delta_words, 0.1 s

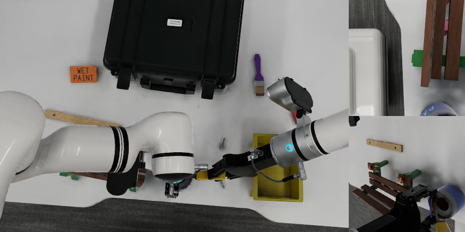R 82 847 88, -73 65 -22, 67 73 -10, 16. L -2 914 94, 0 100 0, 7 0 100, 53. Camera 975, 0 97 23, 100 0 0

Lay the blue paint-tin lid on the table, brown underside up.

R right 0 tipaway 0 close 16 L right 0 tipaway 0 close 1
